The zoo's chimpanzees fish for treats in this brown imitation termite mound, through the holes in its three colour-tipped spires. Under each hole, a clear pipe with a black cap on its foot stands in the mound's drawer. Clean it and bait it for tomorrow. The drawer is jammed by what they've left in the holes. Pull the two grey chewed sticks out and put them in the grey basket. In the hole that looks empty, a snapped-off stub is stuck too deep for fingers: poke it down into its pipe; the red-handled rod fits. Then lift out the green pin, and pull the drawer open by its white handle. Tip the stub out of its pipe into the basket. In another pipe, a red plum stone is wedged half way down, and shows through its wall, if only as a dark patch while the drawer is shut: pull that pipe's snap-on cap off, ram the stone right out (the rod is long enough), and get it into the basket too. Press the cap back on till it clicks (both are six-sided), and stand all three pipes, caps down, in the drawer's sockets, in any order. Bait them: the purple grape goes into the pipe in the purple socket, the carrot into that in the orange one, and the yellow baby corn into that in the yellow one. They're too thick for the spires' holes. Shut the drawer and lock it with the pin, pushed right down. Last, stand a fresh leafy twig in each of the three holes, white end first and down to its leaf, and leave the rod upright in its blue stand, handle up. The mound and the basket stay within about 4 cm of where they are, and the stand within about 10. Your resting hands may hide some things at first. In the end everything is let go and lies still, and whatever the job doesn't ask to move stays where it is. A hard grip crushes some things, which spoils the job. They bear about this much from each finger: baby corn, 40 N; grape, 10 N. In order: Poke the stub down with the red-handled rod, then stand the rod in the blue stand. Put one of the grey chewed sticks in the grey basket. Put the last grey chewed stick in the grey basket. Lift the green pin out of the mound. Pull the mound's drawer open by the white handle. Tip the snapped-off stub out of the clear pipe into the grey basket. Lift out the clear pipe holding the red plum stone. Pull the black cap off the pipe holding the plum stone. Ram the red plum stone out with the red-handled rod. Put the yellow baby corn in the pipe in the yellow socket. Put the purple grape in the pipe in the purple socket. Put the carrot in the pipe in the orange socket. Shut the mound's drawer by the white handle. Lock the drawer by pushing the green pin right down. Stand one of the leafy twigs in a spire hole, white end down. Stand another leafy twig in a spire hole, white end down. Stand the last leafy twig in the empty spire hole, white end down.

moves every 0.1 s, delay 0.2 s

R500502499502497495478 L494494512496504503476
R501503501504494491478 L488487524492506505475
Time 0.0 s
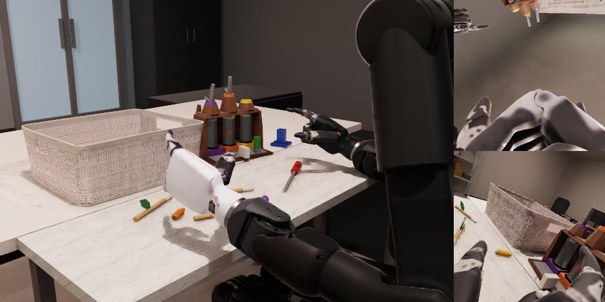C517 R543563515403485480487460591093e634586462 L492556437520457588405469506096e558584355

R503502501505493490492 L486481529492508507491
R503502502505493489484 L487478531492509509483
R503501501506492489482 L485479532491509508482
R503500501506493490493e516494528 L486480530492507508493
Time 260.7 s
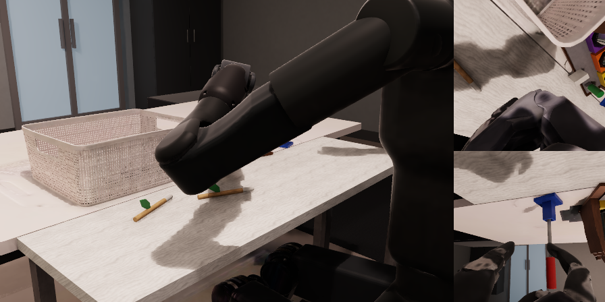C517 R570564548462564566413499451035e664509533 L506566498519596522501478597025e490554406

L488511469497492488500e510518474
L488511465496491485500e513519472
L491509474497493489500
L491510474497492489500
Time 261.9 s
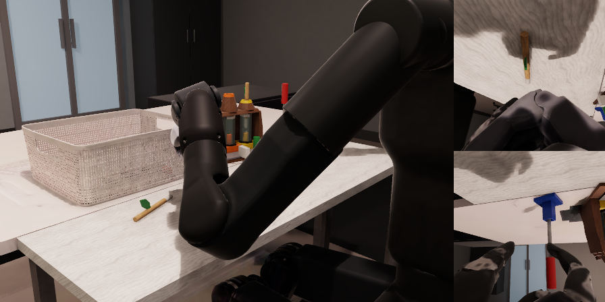C517 R570564548462564566413499451035e664509533 L497575471560575526462498593025e500569384

L500511498
L501510499
L501509499
L501509499
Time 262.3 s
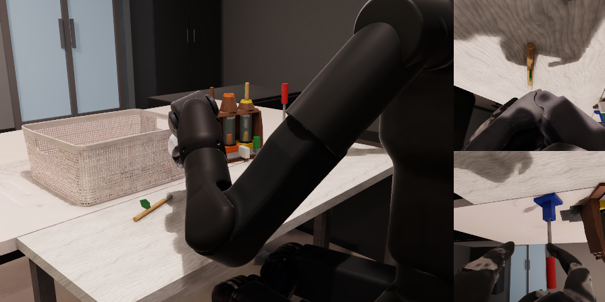C517 R570564548462564566413499451035e664509533 L497579470562574526461500592025e502570382

L500509499
L500508499e507506502
L500505499e506505502
L501502499
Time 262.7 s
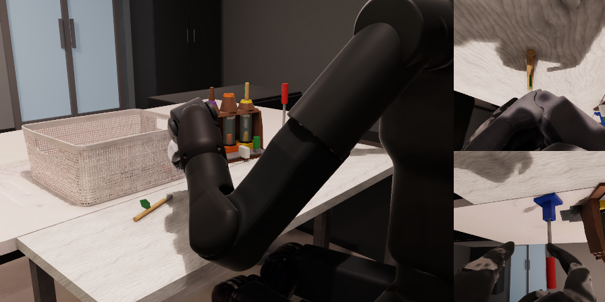C517 R570564548462564566413499451035e664509533 L497582470562573527461500592025e503571381

L500501498
L500502498
L500502498
hold
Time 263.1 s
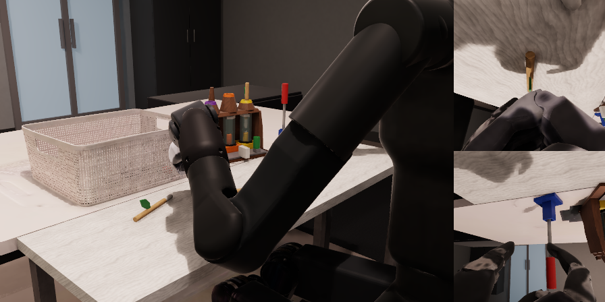C517 R570564548462564566413499451035e664509533 L497582470563573527461500592025e505572382

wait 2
L500509500
L500518500
L500522501
L501522501
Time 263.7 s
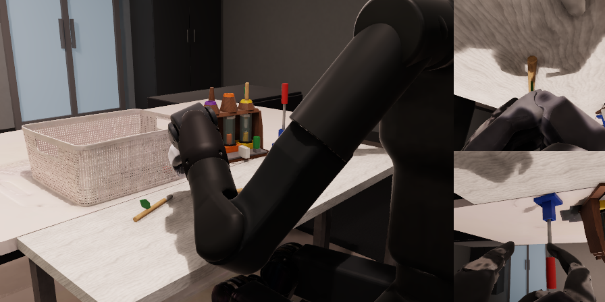C517 R570564548462564566413499451035e664509533 L497584470563574526461500592025e505573381

L502515501
L502510500
L501506501e507506503
L501505501e507506504
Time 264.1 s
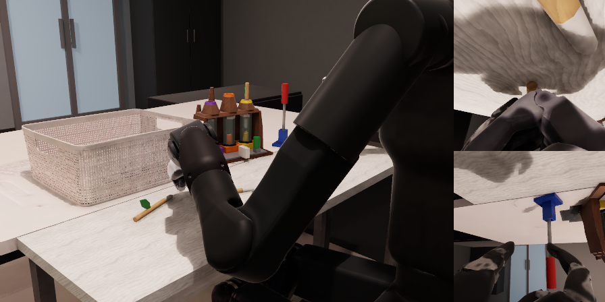C517 R570564548462564566413499451035e664509533 L496591469563573526461501592025e508575380

L502503502500499499471
L502502501499499499471
L502501500499500499493
L501501500
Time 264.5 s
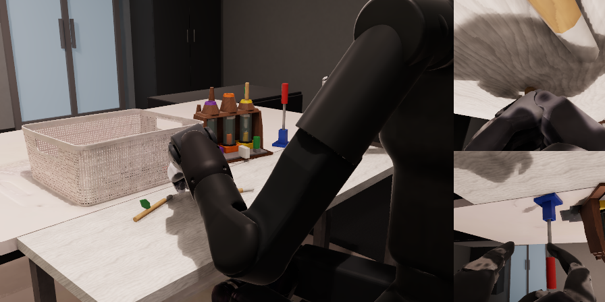C517 R570564548462564566413499451035e664509533 L496592470562574527460500592011e510576381

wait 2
L500490500
L498480500
L498474501
L498472503503500501498
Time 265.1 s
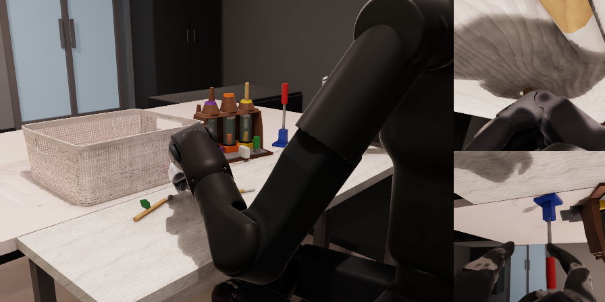C517 R570564548462564566413499451035e664509533 L497592469564573525461503592008e510576381

L497473502503499501498
L497474501
L498482501
L498490501
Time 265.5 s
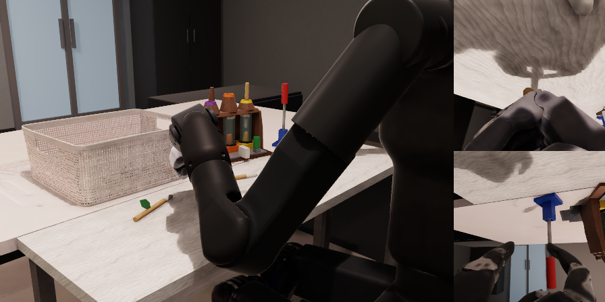C517 R570564548462564566413499451035e664509533 L498583470564572526461502592008e507574383

L499496501
L499497501
L499497500
L499497500
L499498500
hold
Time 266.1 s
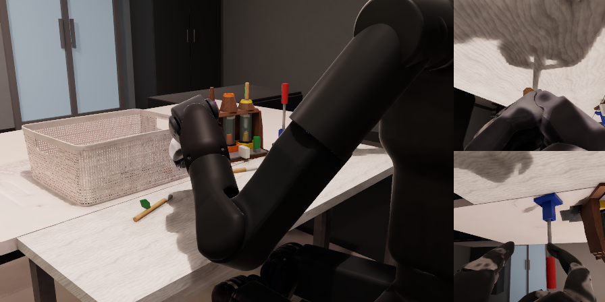C517 R570564548462564566413499451035e664509533 L497581470564573526461501592008e505573384

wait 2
L500495506502505507498
L501490512504510514498
L500486515506512518498
L501487515505512518498
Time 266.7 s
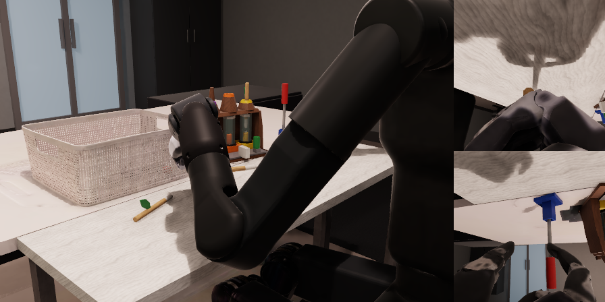C517 R570564548462564566413499451035e664509533 L497579471561575526463497593008e504572384

L501487515505511518498
L501486516505511517498
L503485518506512517498e485486509
L503484521506512517498e485485511
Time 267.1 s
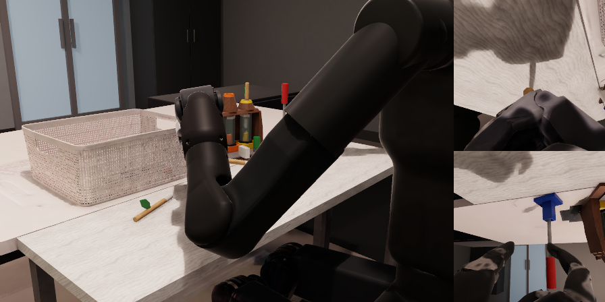C517 R570564548462564566413499451035e664509533 L497574477546586523480484597008e501569387

L503482523504512517498
L503480525505512517498
L504477529506512517498
L505476530505512517498
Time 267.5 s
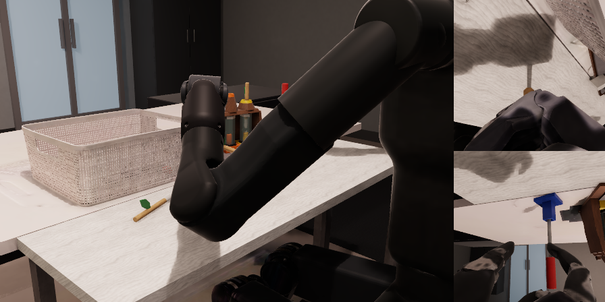C517 R570564548462564566413499451035e664509533 L498567484529593524501475597008e496564392

L507474534505512517498e482472527
L507472536506512517498e481467527
L507471536505512519498
L506470537505512519498
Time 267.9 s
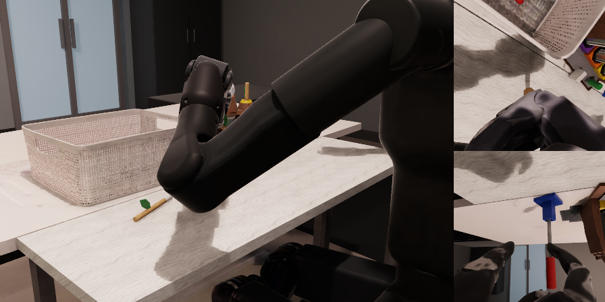C517 R570564548462564566413499451035e664509533 L500559496512595528521470593008e491556401

L507468539505512518498e488460533
L510468540505512517498e489456533
L505468539505511519498
L504468538505511519498
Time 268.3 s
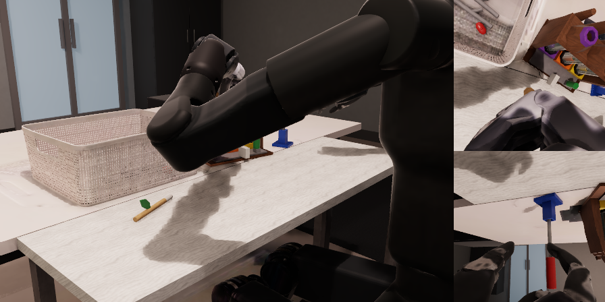C517 R570564548462564566413499451035e664509533 L502548509494594534542472586008e486544412

L508470539504512518498e499455532
L511470540504512517498e501452531
L508470538505511519498
L507471537505511519498
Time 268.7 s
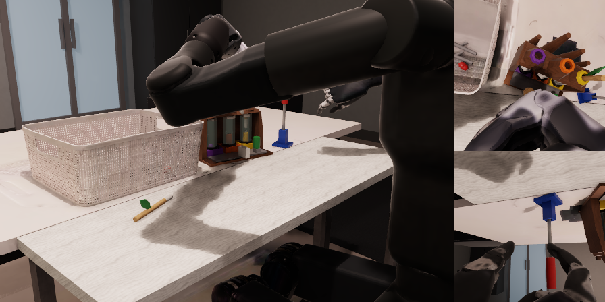C517 R570564548462564566413499451035e664509533 L503537523479588542560478577008e485529424

L507474535504511518498e510451526
L505475534504511519498e513453525
L502479529504509517498
L501486524503507513498
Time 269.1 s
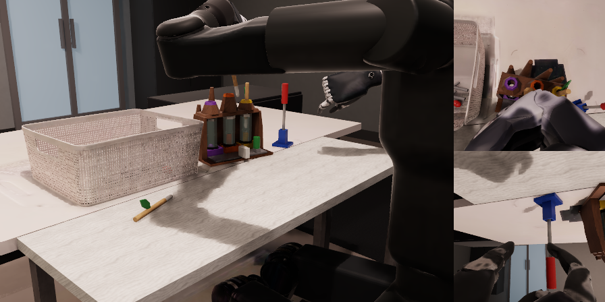C517 R570564548462564566413499451035e664509533 L506527537466578552575489565008e487513434

L502492518502505510498
L502498511500503506498e509478509
L501504507499502503498e506481505
L496506506500500503498
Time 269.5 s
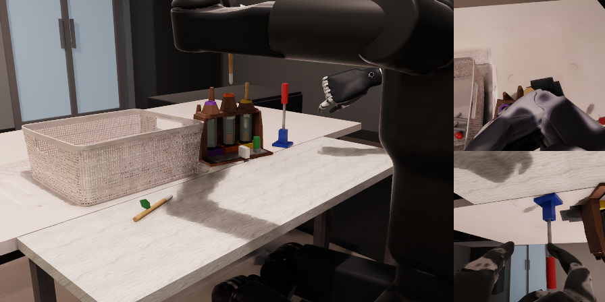C517 R570564548462564566413499451035e664509533 L506522545460570559581498558008e491504440

L495507505
L499509505
L500508504e504490504
L499509502e504488503
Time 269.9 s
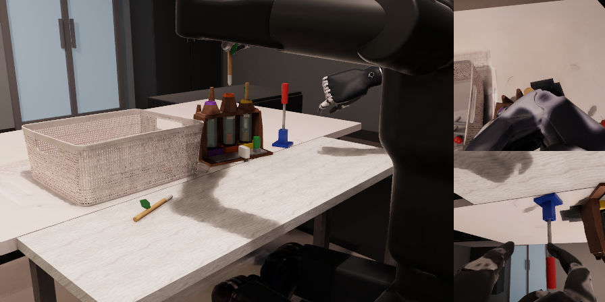C517 R570564548462564566413499451035e664509533 L505523547459569559582499558008e493500441

L498509501499500503498
L499506501
L500505501
L500504501
